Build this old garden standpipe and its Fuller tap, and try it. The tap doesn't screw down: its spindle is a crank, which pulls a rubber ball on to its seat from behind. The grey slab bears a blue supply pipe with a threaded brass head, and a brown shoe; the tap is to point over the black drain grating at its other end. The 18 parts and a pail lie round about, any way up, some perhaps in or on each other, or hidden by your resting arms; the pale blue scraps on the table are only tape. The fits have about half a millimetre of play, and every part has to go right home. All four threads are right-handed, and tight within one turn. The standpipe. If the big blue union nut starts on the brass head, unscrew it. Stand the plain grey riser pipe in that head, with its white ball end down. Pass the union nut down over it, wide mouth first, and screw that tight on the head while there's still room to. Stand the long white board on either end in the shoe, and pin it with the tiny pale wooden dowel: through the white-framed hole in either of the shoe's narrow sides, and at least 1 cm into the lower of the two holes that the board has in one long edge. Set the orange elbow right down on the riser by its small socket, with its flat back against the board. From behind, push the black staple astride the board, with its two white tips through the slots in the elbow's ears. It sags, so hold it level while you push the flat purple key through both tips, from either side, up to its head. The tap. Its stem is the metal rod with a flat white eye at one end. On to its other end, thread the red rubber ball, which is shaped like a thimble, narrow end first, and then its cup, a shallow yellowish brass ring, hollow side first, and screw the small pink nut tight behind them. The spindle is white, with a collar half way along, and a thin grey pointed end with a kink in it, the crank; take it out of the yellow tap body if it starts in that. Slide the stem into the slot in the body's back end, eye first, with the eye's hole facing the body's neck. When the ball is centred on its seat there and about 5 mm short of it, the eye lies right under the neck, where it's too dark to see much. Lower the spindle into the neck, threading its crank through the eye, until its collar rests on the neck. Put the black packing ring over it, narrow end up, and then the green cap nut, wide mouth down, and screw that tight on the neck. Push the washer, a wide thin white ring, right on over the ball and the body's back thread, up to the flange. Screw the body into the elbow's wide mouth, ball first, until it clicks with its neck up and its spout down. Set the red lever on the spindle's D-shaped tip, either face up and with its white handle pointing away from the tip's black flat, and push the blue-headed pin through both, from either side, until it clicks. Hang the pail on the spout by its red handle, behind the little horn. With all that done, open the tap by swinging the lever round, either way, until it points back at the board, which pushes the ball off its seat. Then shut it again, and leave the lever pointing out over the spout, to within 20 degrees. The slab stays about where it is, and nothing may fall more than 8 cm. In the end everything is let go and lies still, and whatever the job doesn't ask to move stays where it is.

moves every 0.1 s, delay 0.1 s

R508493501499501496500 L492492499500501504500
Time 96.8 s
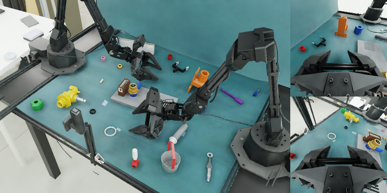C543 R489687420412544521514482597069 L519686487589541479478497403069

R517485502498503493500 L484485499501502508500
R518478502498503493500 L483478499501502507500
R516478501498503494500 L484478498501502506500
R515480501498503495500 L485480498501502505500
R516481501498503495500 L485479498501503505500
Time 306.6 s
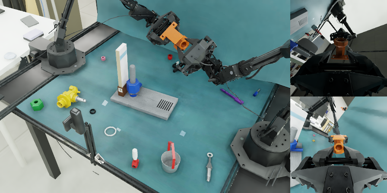C543 R536637471449492585569436535034 L531643490537493407571438533059

R498496501 L499486501499500496500
R499496501 L499486501499500496500
R499496501 L499486501499500496500
R499496501 L499486501499500496500
R499496501 L499486501499500496500
R499496501 L500488501499500497500
R499496501 L499489501500500497500
R499496501 L499491501
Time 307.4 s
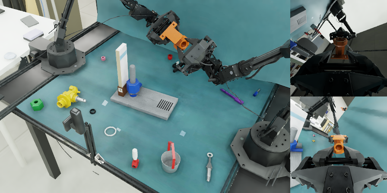C543 R536637471449492585569436535034 L530642490536491407570437533059

R499496501 L499491501
R499498501 L499491501
L499491501
L499491501
L499491501
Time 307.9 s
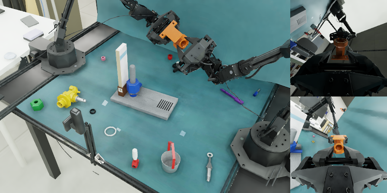C543 R536636472449490585569437535034 L530641490536491407570437533059

L500493501
L500495501
L500497501
hold
hold
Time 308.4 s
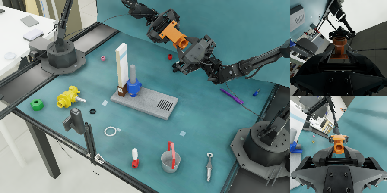C543 R536636472449490585569437535034 L530640490536491407569436533059

hold
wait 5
L503500492
L506499486
L506499483
L505499481
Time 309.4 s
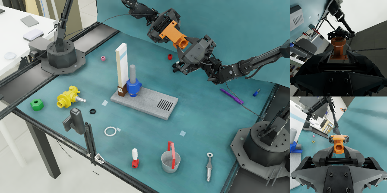C543 R536636472449490585569437535034 L531639487537490408568436534059

L505500484
L505500487
L505501488
L505502489
L505502488
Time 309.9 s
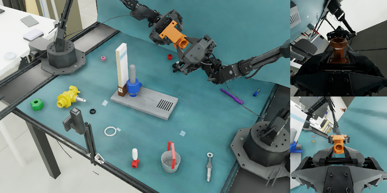C543 R536636472449490585569437535034 L533638483537490408568435534059

L505502489
L504503490
L503504493
L502505495
L501506496
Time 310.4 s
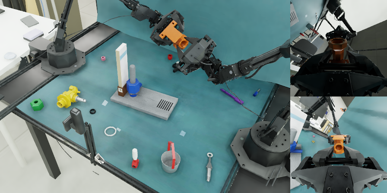C543 R536636472449490585569437535034 L534637480537490407567434534059

L502505497
L501505498
L501505498
L501506498
L501506497
L501506497
L501506497
L501506498
L501505498
L501504498
L501503499
hold
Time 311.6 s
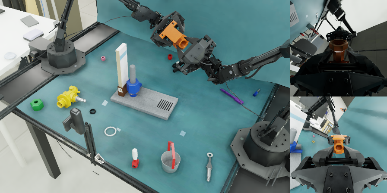C543 R536636472449491585569437535034 L534638480536490407568435534059

hold
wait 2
L500500501500499500460
L499500500500500500460
L499500499500500500460
L499499500500500500460
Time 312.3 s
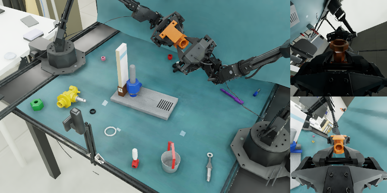C543 R536636472449490585570437534034 L534638480537491407569435534043

L499499500500500500460
L500499500500500500460
L499499500
L499499500
L499499500
L499499500
R500500500500500499515 L499499500
R500500500500500500515 L499499500
R500500500500500499513 L499499500
L499499500
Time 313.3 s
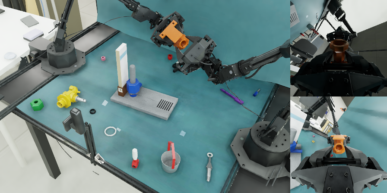C543 R536636472449491585569437535047 L534638480537491407569435534043

L500499500
hold
hold
hold
hold
hold
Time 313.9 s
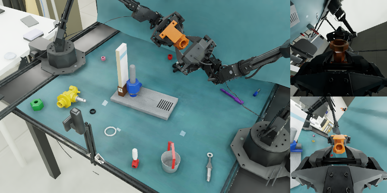C543 R536636472449491585569436535047 L534638480536491407569435533043

hold
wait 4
R505501493
R509502485
R511504481
R509507480
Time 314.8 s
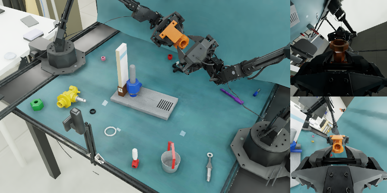C543 R538634469449490586570437533047 L534638480536491407569435533043

R514513478496501502500 L495499496506504497490
R519518476494504505500 L491499493511509494490
R517521478494504506500 L489497491514511492490
R512523481494504505500 L489495491514511492490
R501526483492505506500 L488494490515512491490
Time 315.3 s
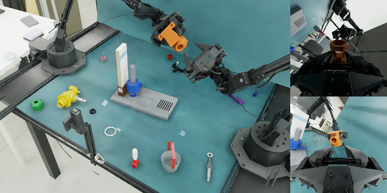C543 R544638462454490588575443533047 L532640478527501404568429519043

R490530481491505507500 L487493490515512490490
R478529480491506508500 L488493491515511491490
R470525482491507508500 L489493492514510492490
R474518487494505506500 L492492494510508493490
R480515490495504505500 L492492494510508493490
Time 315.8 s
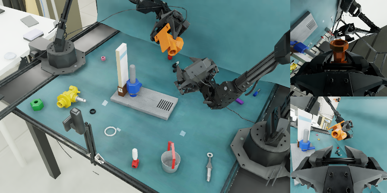C543 R535648454463496593585458531047 L527640474511520403560421490043

R484513492496504504500 L491493493512509492490
R480514490495503505500 L490493492513510491490
R476514488495503505500 L489492491514511491490
R477514488495503505500 L489493491514511491490
R478514488495504505500 L489492492515512490490
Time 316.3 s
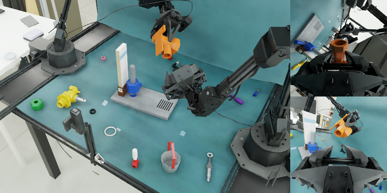C543 R528652451470499595590466528047 L523640471500536407551419469043

R480512489496504505500 L489493492515512490490
R481512490496503505500 L489493492515511490490
R479513489496503505500 L490492492514511490490
R477513488495503505500 L491492493514510490490
R477513487495503506500 L491492493514510491490
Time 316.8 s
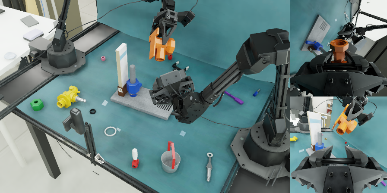C543 R518657448477504597595477523047 L518639467489558419532425442043

R478513488496503506500 L491492493514510491490
R479512489496503505500 L491493493514511490490
R480511489496503504500 L490492493515512489490
R479511489496503505500 L490492493515512489490
R478512488496504506500 L491492493515512489490
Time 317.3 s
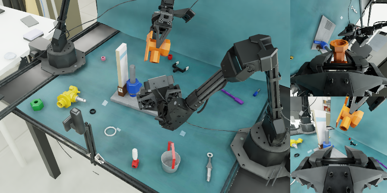C543 R510662444482509598597487519047 L514639464484573434515436425043

R477512488496504506500 L491492493514511490490
R477512487496503506500 L492493494514511490490
R476512487495503506500 L493492495513511489490
R474512486495504507500 L493492494513511490490
R482508490497503504500 L492492494514511490490
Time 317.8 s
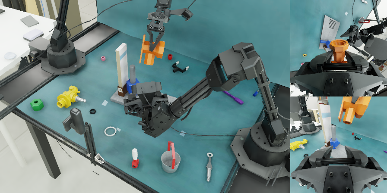C543 R498668440489515598599499512047 L509638460483588456492454411043

R492503494 L492493494515512489490
R497499497 L492493494515512489490
R499499497 L493492495515512489490
R499499498 L493492495514511489490
R499499497 L493492496514511490490
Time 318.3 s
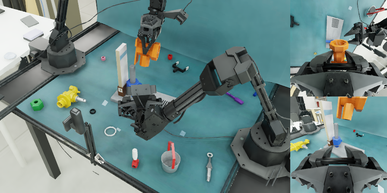C543 R496669439490517598600501510047 L504638457488597480472477407043

R499499497 L492493498514511489490
R499499497 L491494498515512489490
R499499497 L489496502512509491490
R499499497 L488499504508506494490
R499499498 L492499507504502496490
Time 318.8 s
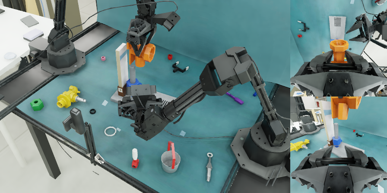C543 R496669438490516598600501510047 L499637455497600498456497410043

L495500508502501497490
L495501508501500497490
L495501507
L495501507
L495501506
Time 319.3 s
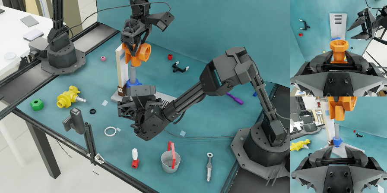C543 R496668438489516598599501511047 L496637457498600499456498410043

L497501505
L499500504
L501500503
L501499502
L502499503
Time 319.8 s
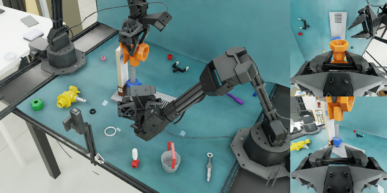C543 R496668438489516598599501511047 L495638457498600498455498411043

L502499503
L502499503
L502499503
L502499503
L501499502
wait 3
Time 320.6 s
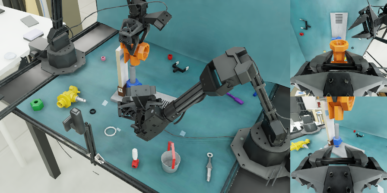C543 R496669438489516598599501511047 L495638458500600499455499410043

hold
L498503502
L496506503501500500490
L496507503
L496506502
L496506502
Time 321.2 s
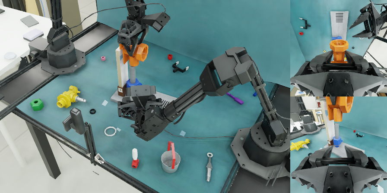C543 R496669438489516598599501511047 L494639459500600500455500410043

L496506503
L497505502
L498503501
hold
hold
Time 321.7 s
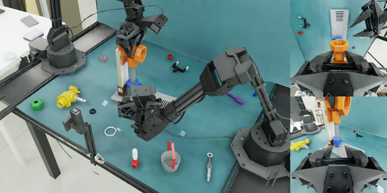C543 R496669438489516598599501511047 L492641460500600500455500410043

hold
hold
L500501500501500500490
L499501500
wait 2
L500502500
L500505501
L500504500
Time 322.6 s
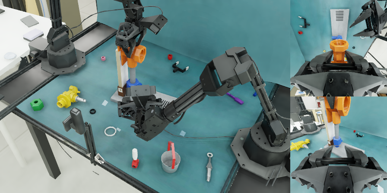C543 R496669438489516598599501511047 L492642460500600501455501411043

hold
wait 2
L501502500
L501503500
L500503500
hold
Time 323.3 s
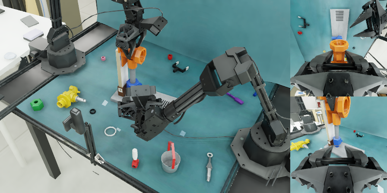C543 R496669438489516598599501511047 L492643460500600501455501410043

hold
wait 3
L500502500
L500506500
L500505500
L500502500
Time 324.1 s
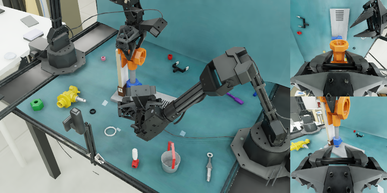C543 R496669438489516598599501511047 L492644460500600501455501410043

hold
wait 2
L500505500
L500511500
L500513500
L500511499
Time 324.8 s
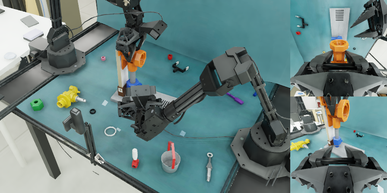C543 R496669438489516598599501511047 L492647460500600501455501411043

L500509499
L500509500
L500510500
L500510500
L500508499
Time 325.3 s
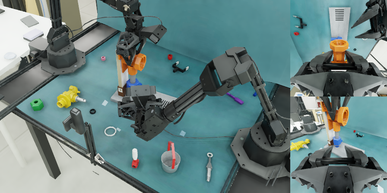C543 R496669438489516598599501511047 L492651460500600501455501411043

L500505499
L500505499
L501505500
L501505499
L500505499
L500505499
L500505499
L501505500
L501505500
L500505500
L500505499
L500505499
L501504499
L501504500
L501503500
L500501499
hold
L500502500
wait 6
L501502500
L501502499
hold
hold
hold
L501501500500500500517
L501501500500500500517
L500501500500500500514
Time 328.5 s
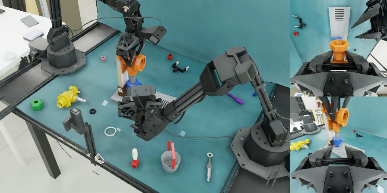C543 R496669438489516598599501511047 L492652460500600501455501411056

hold
hold
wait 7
L500490500
L500480500
L500475499
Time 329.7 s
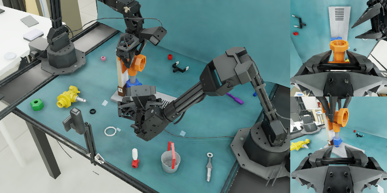C543 R496669438489516598599501511047 L492650460499600501455501411058

L501474499
L501474499
L501473499498499497500
L501466498496498493500
L501460499494496489500
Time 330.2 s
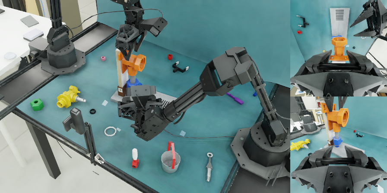C543 R496669438489516598599501511047 L492642460500600501456501410058

L502459499493496488495
L502465499493497489495
L501469499494497490500
L502470499494497491500
L502463498492496489500
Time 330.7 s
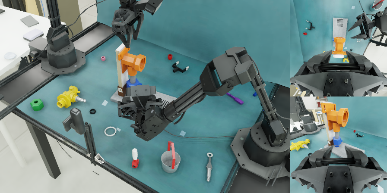C543 R496669438489516598599501511047 L492628460515599493462499408054

L502458498491495487500
L503447500489493484495
L505441502488492483495
L509446506488492484500
L512455509490492487500
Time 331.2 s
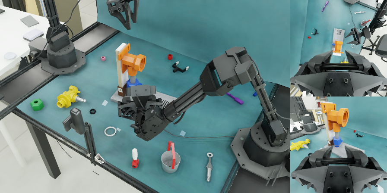C543 R496669438489516598599501511047 L493608460535591480470491405049

L516466512492491490500
L517473515494490492500
L522477520494488492495
L527477526494486492495
L526481525495487493500
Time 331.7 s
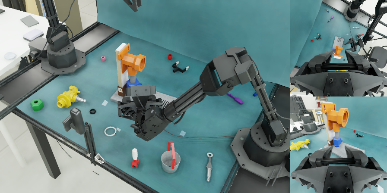C543 R496669438489516598599501511047 L500597466549585478484484403045

L528487527496486494500
L531493527496486495500
L534497528497486497500
L536501530497485497500
L536502530497485497500
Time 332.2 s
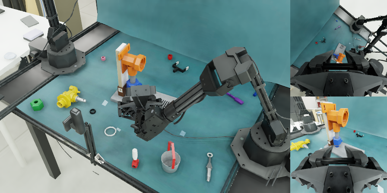C543 R496669438489516598599501511047 L510593477557580483501479402045

L536502530497485497500
L536504531497485498493
L536507532498486498493
L533507530498487498500
L529510525499489499500
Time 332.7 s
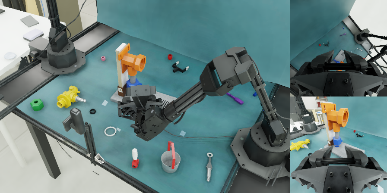C543 R496669438489516598599501511047 L524594489562578492521474406038

L525512521499491500500
L522518519499491501500
L522523520499491502500
L519532518500492504495
L515542516501492507495
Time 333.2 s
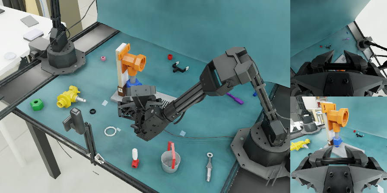C543 R496669438489516598599501511047 L532600497562578499534471410037

L513545513501492508500
L509532510501495506500
L506532507501496506500
L504538507501495507500
L503540506501495507500
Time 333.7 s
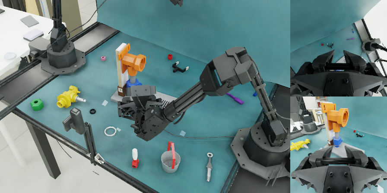C543 R496669438489516598599501511047 L536616500554584504545476414034

L503535505501496506500
L502531504501497506500
L502532504501497506500
L502533503501497506500
L502533503501497506500
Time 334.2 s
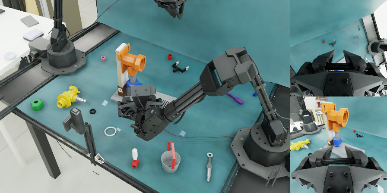C543 R496669438489516598599501511047 L536629500546588507551480417034

L501532503501496506500
L501530503502497505500
L501529502502497504500
L501529501501498504500
L501530501501498505500
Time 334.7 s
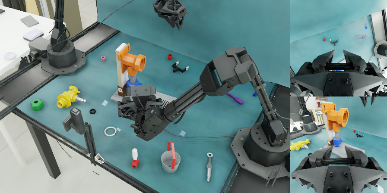C543 R496669438489516598599501511047 L536640501540591510557484419034

L500532501501497506500
L500533500502497506500
L500532501502497505500
L500530501502498504500
L500528501501498504500
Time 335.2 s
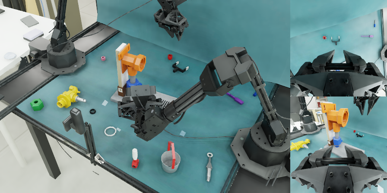C543 R496669438489516598599501511047 L536652501533593512561488422034

L500528501501498505500
L500530501502498505500
L499531501502497505500
L499533502502497505500
L499532502502497504500
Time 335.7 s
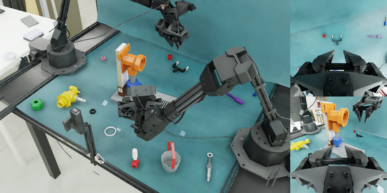C543 R496669438489516598599501511047 L536663501528595514565493424034

L499535502502497504500
L499535501502497505500
L499533501502498505500
L499525502501498503500
L500520503
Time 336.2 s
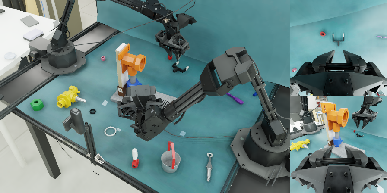C543 R496669438489516598599501511047 L536677501521596517569498428034

L500518502501499502500
L500516503
L500512503
L501510504
L501510504
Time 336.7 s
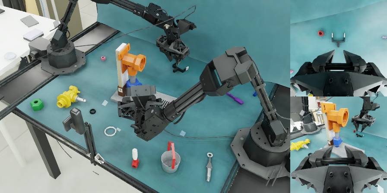C543 R496669438489516598599501511047 L537681501520596517569499428034

L501511505
L500512505
L500511505
L500508505
L499505506
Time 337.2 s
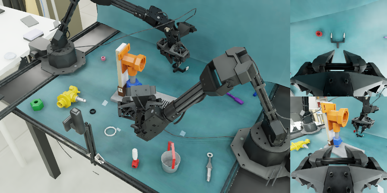C543 R496669438489516598599501511047 L537685501520596517569499428034

L499503506
L499503505
L499503505
L499503505
L499503505
L499503505
L499502505
L500502504
L500501502
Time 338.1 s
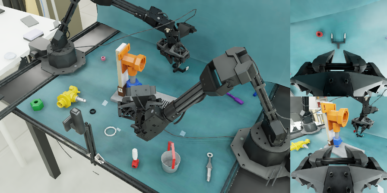C543 R496669438489516598599501511047 L537685502520596518569499428034

hold
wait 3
L501509502
L503516503
L503516503
L503514504
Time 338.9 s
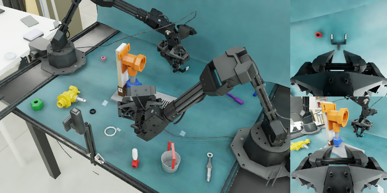C543 R496669438489516598599501511047 L538689503519596518569500428034

L502512503
L502511502
L502509501
L501509501
L502508502
